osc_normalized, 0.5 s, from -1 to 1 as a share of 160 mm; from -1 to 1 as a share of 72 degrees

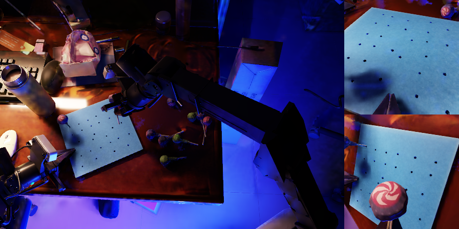R 500 -40 99, 29 52 -80, 12 -85 -51, 2. L 496 122 17, 17 -91 -37, -98 -19 1, 0. Camera 158 -3 766, 36 -21 -91, -51 -86 0

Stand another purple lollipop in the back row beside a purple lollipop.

[0.209, 0.375, -0.101, -0.015, -0.527, 0.353, 1.00, 0.004, 0.000, 0.000, 0.000, 0.000, 0.000, 1.00]
